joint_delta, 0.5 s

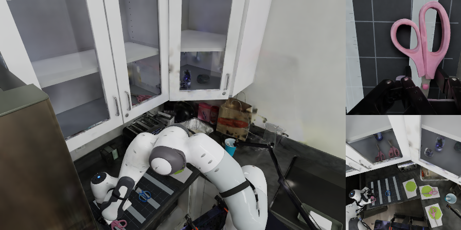R joints 36 49 5 -106 -10 154 31, 458 411 17, -1 -1 -100, -28 96 -1, 40. Camera -211 460 1067, 71 -46 -54, -55 -84 0

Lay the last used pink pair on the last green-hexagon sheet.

R499484501487497505515460
